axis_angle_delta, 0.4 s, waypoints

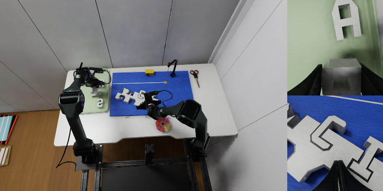R 319 -35 66, 70 15 -70, 21 -98 0, 0. L 448 315 88, 20 -2 -98, -17 -99 -1, 42. Camera -169 14 1057, 47 -3 -88, -6 -100 0

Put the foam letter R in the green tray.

right position: 0.0 -0.1 -0.1; rotation: -0.96 -0.26 0.09 0.3
left position: 0.2 10.2 -1.5; rotation: 0.00 -0.06 1.00 6.6; gripper: 2.2
